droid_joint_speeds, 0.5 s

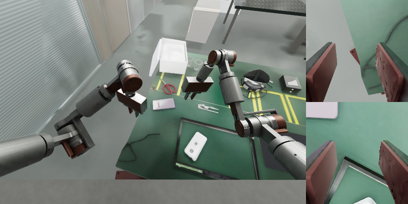R joints 152 -87 -101 -51 22 109 1, 604 -230 138, 3 17 -99, 18 -97 -16, 36. L joints -128 -103 145 -90 -27 119 -33, 464 100 171, 0 0 -100, -55 -83 0, 35. Torso joints 27. Base. Camera 64 0 777, 62 0 -79, 0 -100 1

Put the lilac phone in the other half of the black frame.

[-0.24, -0.05, 0.26, 0.31, 0.29, -0.83, -0.41, 0.60, 0.00, 0.00, 0.00, 0.00, 0.00, 0.00, 0.00, 0.59, 0.000, 0.000, 0.000, 0.000]
